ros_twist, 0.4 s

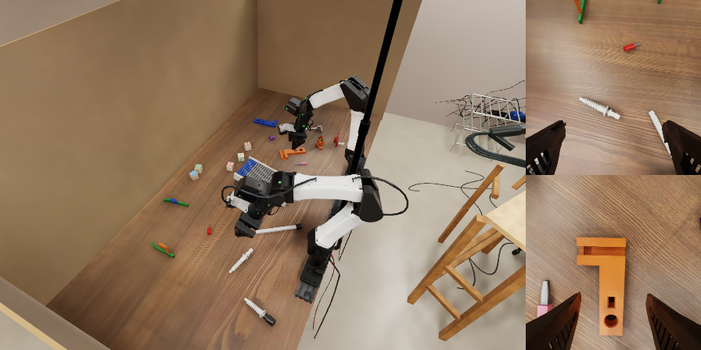R 326 -287 60, 23 16 -96, 59 -81 0, 62. L 260 326 202, 49 7 -87, 15 -99 0, 91. Camera -65 832 1046, 31 -62 -72, -90 -44 0

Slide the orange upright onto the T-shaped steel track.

right_twist: {linear: {x: -0.008, y: 0.005, z: -0.028}, angular: {x: 0.00, y: 0.04, z: 0.00}}
right_gripper: {position: 0.062}
left_twist: {linear: {x: 0.000, y: 0.000, z: 0.000}, angular: {x: 0.00, y: 0.00, z: 0.00}}
left_gripper: {position: 0.091}
